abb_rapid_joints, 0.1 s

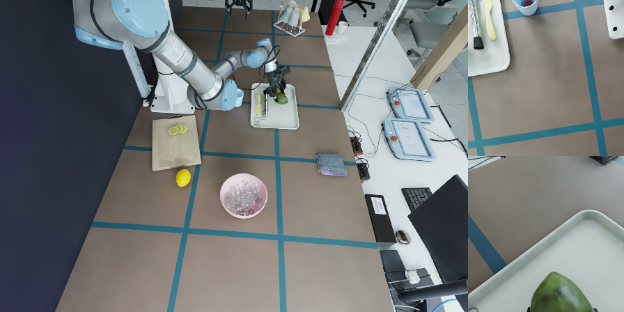R joints 30 -24 55 -93 78 -252, 619 -22 66, 41 -38 -83, -68 -74 0, 57. L joints -48 -117 -141 -47 -122 47, 352 299 353, 0 0 -100, -98 20 0, 87. Camera 412 -1101 1013, -3 57 -82, 100 7 1
T_ROB_R: MoveAbsJ [29.6,-23.6,55.2,-92.8,77.8,-251.6], vmax, fine, tool0;
T_ROB_R: g_MoveTo 57.1;
T_ROB_L: MoveAbsJ [-48.1,-117.3,-141.0,-47.1,-121.5,47.0], vmax, fine, tool0;
T_ROB_L: g_MoveTo 86.7;

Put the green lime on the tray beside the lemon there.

T_ROB_R: MoveAbsJ [28.9,-23.1,51.8,-90.3,77.1,-251.0], vmax, fine, tool0;
T_ROB_R: g_MoveTo 17.3;
T_ROB_L: g_MoveTo 87.1;
